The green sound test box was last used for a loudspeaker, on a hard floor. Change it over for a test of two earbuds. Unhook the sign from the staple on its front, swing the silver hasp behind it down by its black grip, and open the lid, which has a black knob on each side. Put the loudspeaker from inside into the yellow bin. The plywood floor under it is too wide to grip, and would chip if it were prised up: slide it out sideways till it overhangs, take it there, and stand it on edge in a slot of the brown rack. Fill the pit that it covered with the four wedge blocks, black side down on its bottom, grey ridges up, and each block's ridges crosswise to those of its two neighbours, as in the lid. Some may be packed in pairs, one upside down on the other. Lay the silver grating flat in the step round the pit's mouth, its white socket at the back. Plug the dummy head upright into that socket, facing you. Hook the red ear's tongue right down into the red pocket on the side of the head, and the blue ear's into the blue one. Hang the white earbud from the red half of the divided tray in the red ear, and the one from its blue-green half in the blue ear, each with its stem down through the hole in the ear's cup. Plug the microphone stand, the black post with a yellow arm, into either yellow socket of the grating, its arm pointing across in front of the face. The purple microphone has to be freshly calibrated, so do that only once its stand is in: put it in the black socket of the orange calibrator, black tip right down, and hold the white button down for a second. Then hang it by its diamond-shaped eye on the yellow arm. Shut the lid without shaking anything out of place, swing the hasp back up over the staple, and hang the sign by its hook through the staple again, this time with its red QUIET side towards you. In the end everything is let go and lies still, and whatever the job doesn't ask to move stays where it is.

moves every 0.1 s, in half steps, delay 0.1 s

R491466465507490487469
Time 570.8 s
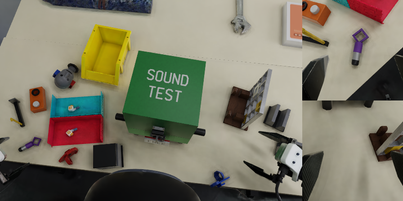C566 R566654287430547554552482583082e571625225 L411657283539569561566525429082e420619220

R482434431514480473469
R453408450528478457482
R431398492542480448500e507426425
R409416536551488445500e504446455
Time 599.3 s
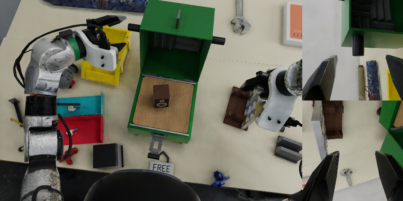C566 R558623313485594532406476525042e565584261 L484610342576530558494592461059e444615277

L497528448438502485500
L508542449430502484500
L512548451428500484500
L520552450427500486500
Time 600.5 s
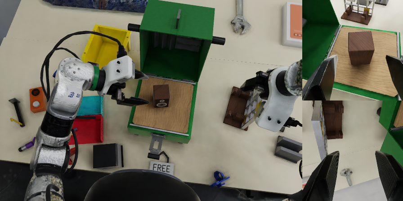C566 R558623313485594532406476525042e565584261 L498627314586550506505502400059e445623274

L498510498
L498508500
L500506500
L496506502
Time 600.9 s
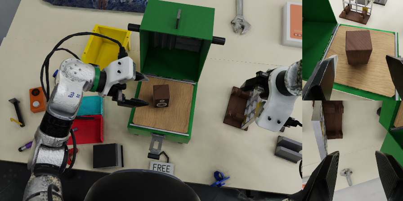C566 R558623313485594532406476525042e565584261 L498628313586551505505500400059e444623274

L496506502
L498504500
hold
hold
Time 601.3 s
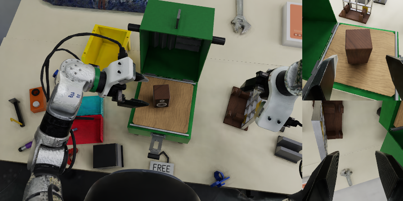C566 R558623313485594532406476525042e565584261 L498628313586551505506500400059e444623274

hold
hold
L518510502
L537520507498498500500
L547524508
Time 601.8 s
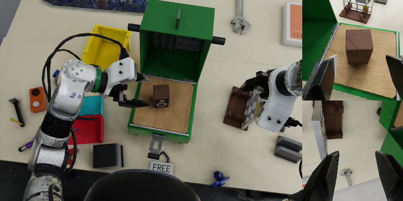C566 R558623313485594532406476525042e565584261 L499629314586551505506500400059e445623274

L543524506
L533518505
L524512504
L514504503
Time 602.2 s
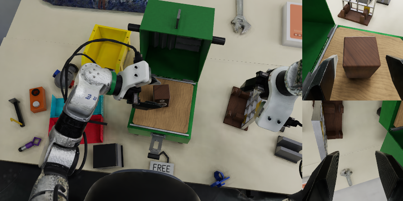C566 R558623313485594532406476525042e565584261 L506633314586551505507498400059e450625274

L508498501
L504496502
L504496500
L504496500
L504496500
L504496500
L502496500
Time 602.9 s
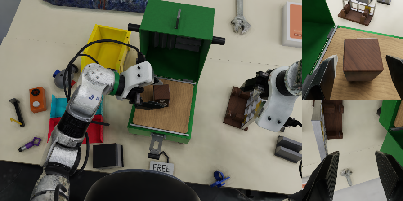C566 R558623313485594532406476525042e565584261 L507634314586552505507498400059e450625274

hold
hold
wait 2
L500500500500500498470
L502500500500500498470
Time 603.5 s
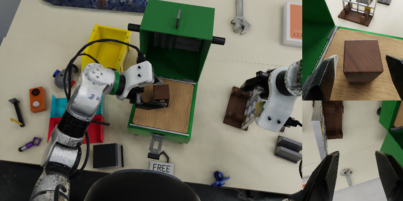C566 R558623313485594532406476525042e565584261 L507634314586551505507499400059e451625274

L500500500500500500483
L498502500498498500491
L498502500498498500491
L498500502500498500490
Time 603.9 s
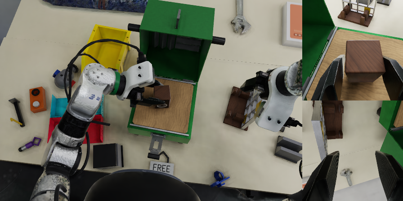C566 R558623313485594532406476525042e565584261 L508634314586551505506499400040e451625274

hold
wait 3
L492474505500496498490
L485448507500492498490
L446442527498472496490
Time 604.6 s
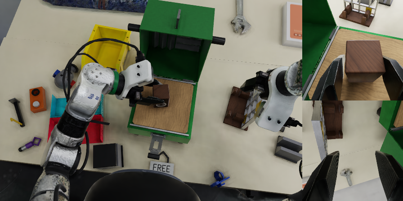C566 R558623313485594532406476525042e565584261 L506632315585551507509499400040e450625274

L415450542495456492490
L390472556495440492490
L387486560495436492490
L390494570499432494490
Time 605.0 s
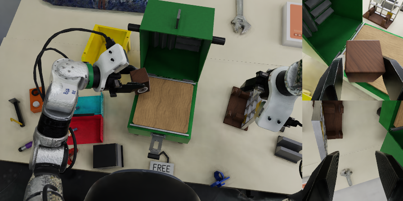C566 R558623313485594532406476525042e565584261 L491625323582550530536496407040e445623274

L395496580504430496490
L401504587508428497490
L405510589508428499490
L413528588506428501490
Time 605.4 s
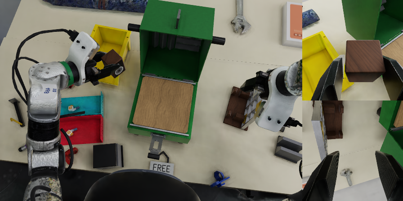C566 R558623313485594532406476525042e565584261 L474625337563546562571496430040e444624272

L419542585504428504490
L452572570498434504490
L475598556492440505490
L489568533495464507490
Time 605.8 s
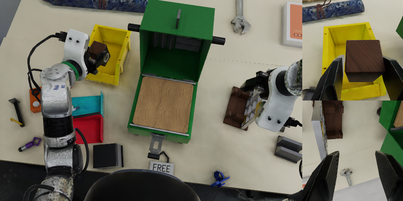C566 R558623313485594532406476525042e565584261 L464636350532548582594496466040e452628273

L489524517501484508490
L495492508505496506490
L505488506
L508488505
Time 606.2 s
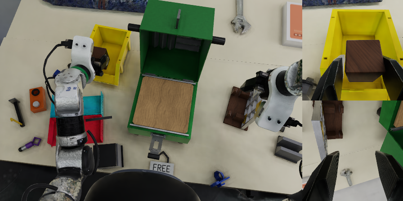C566 R558623313485594532406476525042e565584261 L462644353520551584598497478040e457629272

L510488503502504504490
L508492503
L506496501
hold
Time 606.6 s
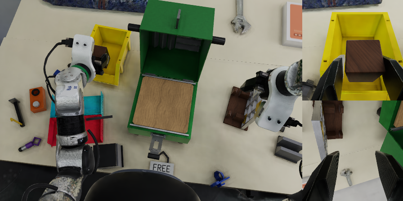C566 R558623313485594532406476525042e565584261 L462643353520550584598497478040e457629273

hold
hold
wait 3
L502516500
L502530500
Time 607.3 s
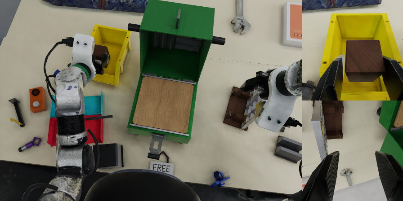C566 R558623313485594532406476525042e565584261 L463642353520550584597498478040e457629273

L502538500
L502540500
L500530500
L500524500
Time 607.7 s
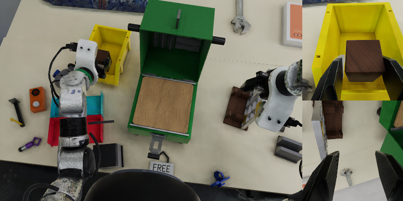C566 R558623313485594532406476525042e565584261 L463648353520551584597499477040e457630272

L500522500
L502522500
L500522500
L500518498
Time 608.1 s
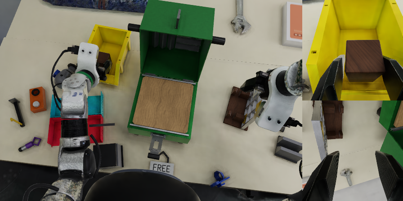C566 R558623313485594532406476525042e565584261 L463651354520551584597500477040e457631271

L500518498
L500516498
L502512498
L502508498
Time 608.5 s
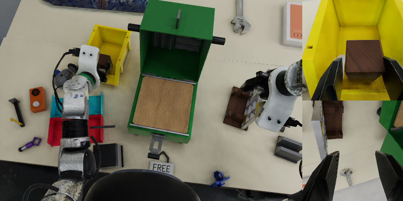C566 R558623313485594532406476525042e565584261 L463654354520551584597500477040e457632271

L502504498
L500504498
L500504498
L500504498
hold
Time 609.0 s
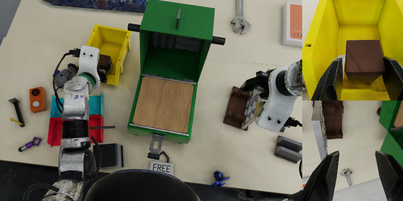C566 R558623313485594532406476525042e565584261 L463654353520551584597500477040e457632270

hold
hold
hold
R466520497502494522485 L502500500500500500515
R429540492506486544485 L502500500500500500515
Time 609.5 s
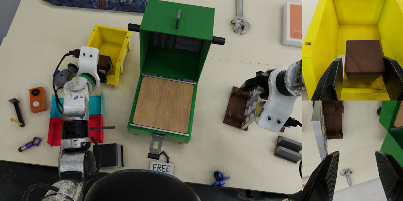C566 R557624313483593531407474525038e566585261 L463654353520550584597499477042e457632270

R402544487511480557492 L496486476498500500510
R391532490518480563500 L490470453
R394524485520484565500 L492450432498508504500
R404520482522488564500 L502436428497516508500
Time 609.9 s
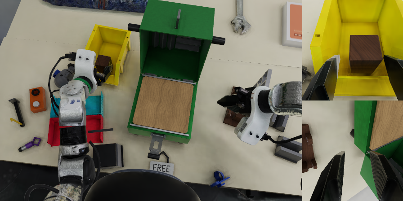C566 R544634309454584529416448518028e570593257 L461653350519551584598498478053e457634268

R436514482522500564500 L523448442493538515500
R460510483522508564500 L542466454488552519500
R492506495521516560500 L554490457480562522500
R510502505523522558500 L562492454478564520500
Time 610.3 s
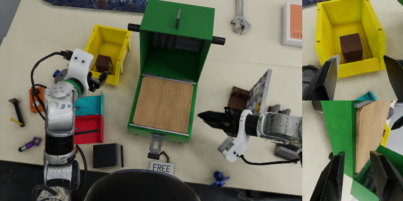C566 R531642303425557534444419513028e574605249 L463643340530554578592505461053e449634266

R528504518523528556500 L556496449476562520500
R540510523523532554500 L551498445474562522500
R550512538526538550500 L549498439474560522500
R559518549526542544500 L547496438476560522500
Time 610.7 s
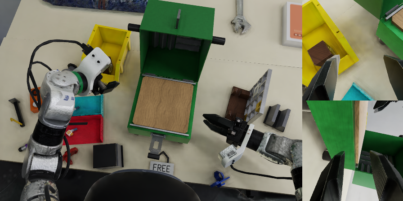C566 R534644305418519553483402508028e573615244 L474639331551569551564510424053e441624271

R545512536516528527500 L545498436476560522500
R527506516507514509500 L539498436476560524500
R510500499 L536510435476558524500
L534520433478556526500
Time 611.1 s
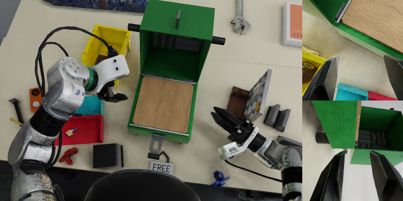C566 R541646311425501567499400501028e570621246 L483637319554582520528506404053e439615275

R500496500 L518518458485534517500
R502496500 L505506486495514507500e498482504
R502496500 Le494488501
L497494506
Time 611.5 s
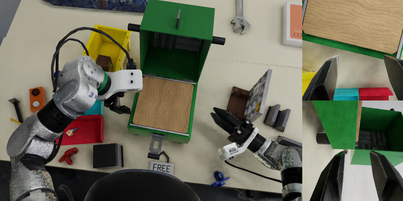C566 R541646310425501567499400501028e570621245 L487640311547588502506499400053e441612277

L499494508500494498500
L497494508500494498500
L497494508500494498500
L499494506
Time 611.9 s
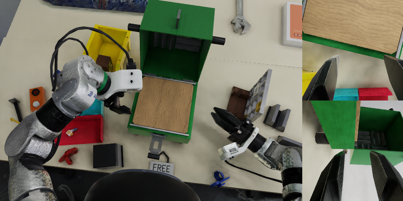C566 R541646310425501567500400501028e570621245 L487640311548588502506499400053e440611277

L498496504
hold
hold
hold
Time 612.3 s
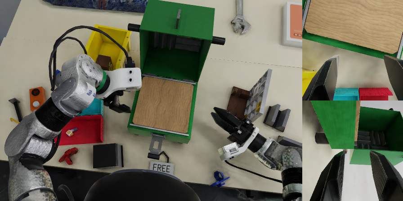C566 R541646310425501567500400500028e570621245 L487640312548587503508499400053e440611277

hold
L500510500
L502522500
L502532500
L502536498500502498500
L502524500
L502510500e492494499
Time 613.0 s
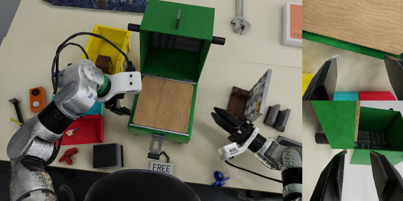C566 R541646310425501567500400500028e570621245 L487644312549587502508498400053e440613276

L512502499e498488504
L521506490
L533508487
L539506487
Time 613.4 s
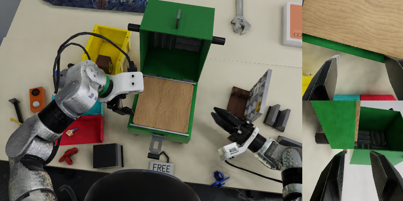C566 R541646310425501567500400500028e570621245 L488644313549587504509500400053e441612277

L541506486
L535508487
L529508489
L517508492
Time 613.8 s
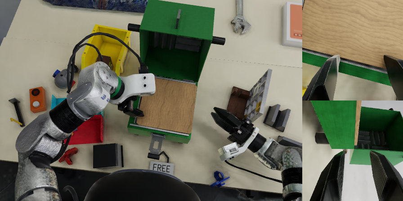C566 R541646310425501567500400500028e570621245 L495644311550587503508499400053e445613279

L513508493
L513508493
L517508492
L517508490
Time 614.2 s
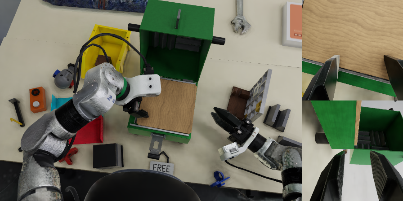C566 R541646310425501567500400500028e570621245 L498644311550587503508499400053e447613279

L517508492
L515508493
L509508493
L502508496
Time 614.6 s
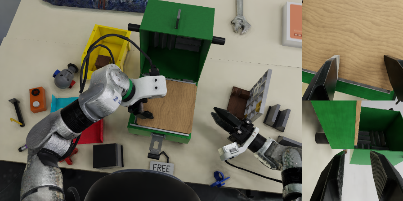C566 R541646310425501567500400500028e570621245 L501644310550586503508499400053e449613280

L500508496
L500508496
L500508496
L500508496
L500506498
L500506498
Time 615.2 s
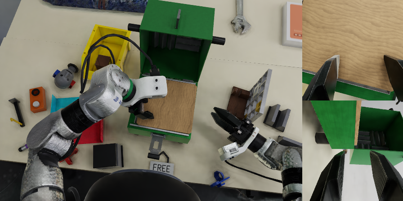C566 R541646310425501567500400500028e570621245 L501644310550587503508499400053e449613280

L488478499500500502460
L476450502500500502460
L447458509500500500460
L427486510498502498479
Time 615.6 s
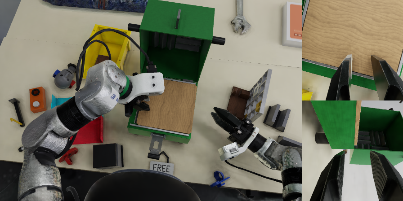C566 R541646310425501567500400500028e570621245 L497640311548588504509500400012e447611280

L448498507
L482494504502504496500
L504490500502504496500
L502492502
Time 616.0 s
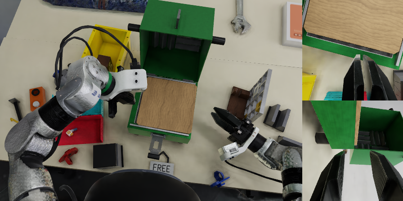C566 R541646310425501567500400500028e570621245 L489640312547588503508499400000e441609278

L502492502
L500494502
L500494502
L500496502
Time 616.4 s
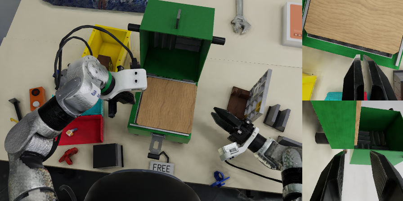C566 R541646310425501567500400500028e570621245 L489640312548588503508499400000e441609278

hold
hold
L500510500
L502522498
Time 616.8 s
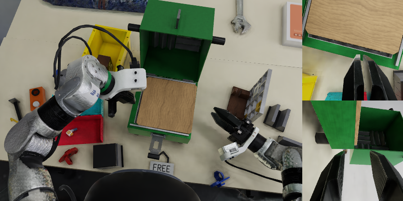C566 R541646310425501567500400500028e570621245 L489640312549587503508499400000e441609278

L502532498
L504534498500502498500
L504522500
L504510500
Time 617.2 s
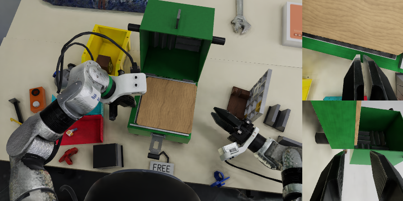C566 R541646310425501567500400500028e570621245 L489644311549587502507498400000e441612277

L514502497
L524502494
L534502493
L536502493
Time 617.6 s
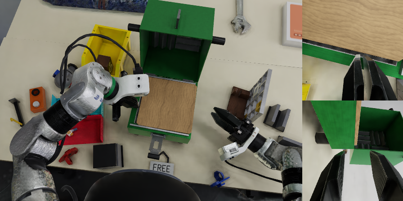C566 R541646310425501567500400500028e570621245 L491645311550587502507498400000e442613277

L529506491
L523508492
L519508492
L517508492
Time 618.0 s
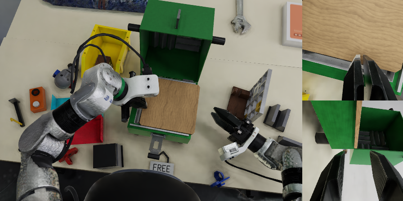C566 R541646310425501567500400500028e570621245 L497644310551586503507499400000e445613279

L515508493
L515508493
L517508492
L512508495
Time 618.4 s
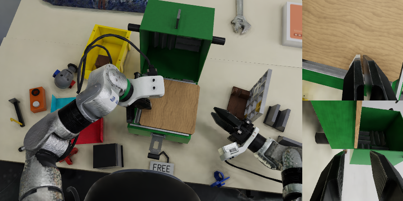C566 R541646310425501567500400500028e570621245 L500644310551586503507499400000e448613280

L506508495
L500508496
L500508496
L500508498
L500506498
L500506496
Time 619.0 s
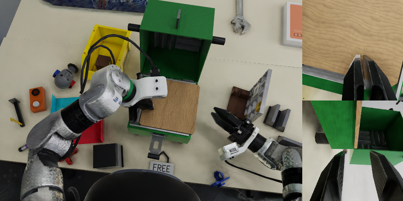C566 R541646310425501567500400500028e570621245 L501644309551586503507499400000e449613280

L500506496
L500506498
L500506498
L500506498
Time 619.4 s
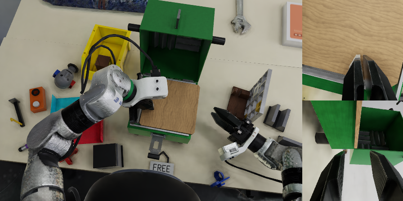C566 R541646310425501567500400500028e570621245 L501644309550587503507499400000e448613280

L488480499
L476452502
L450460506
L437480512
L457492508
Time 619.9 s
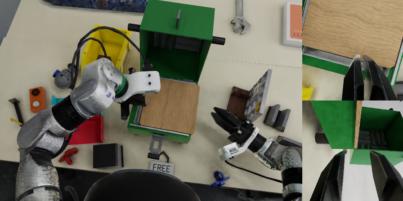C566 R541646310425501567500400500028e570621245 L495640311547588503509499400000e446610280

L486490505
L502490502
L502492502
L502492502
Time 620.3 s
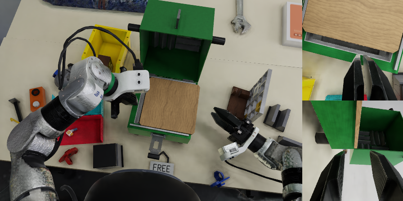C566 R541646310425501567500400500028e570621245 L491640311548588502507499400000e442609279

L500492502
L500494502
L500496502
hold
